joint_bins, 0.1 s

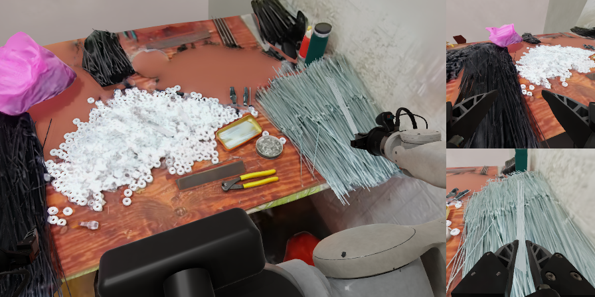R joints -62 7 17 -84 99 -1 4, 381 -605 78, 71 -14 -69, -19 -98 0, 16. L joints 116 -81 -124 -134 7 49 -50, 359 312 156, 79 -19 -58, -25 -97 -2, 82. Camera -14 7 846, 52 -23 -82, -34 -94 4

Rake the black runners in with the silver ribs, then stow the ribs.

128 128 128 128 128 128 128 0 128 128 128 128 128 128 128 255
